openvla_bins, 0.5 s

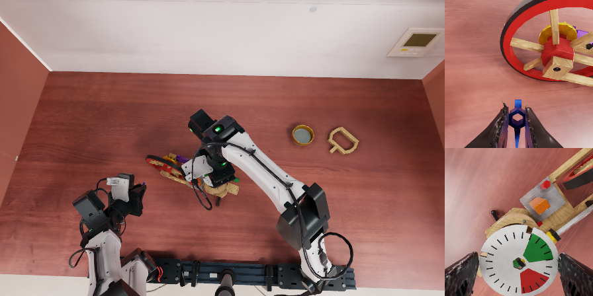R -28 80 805, -15 50 86, -47 -80 38, 71. L -263 129 859, 32 -46 83, 95 14 -29, 13. Camera 934, -1 -38 -93

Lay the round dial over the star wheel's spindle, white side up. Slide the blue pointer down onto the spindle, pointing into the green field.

128 128 128 128 128 128 86 162 125 121 151 147 195 0
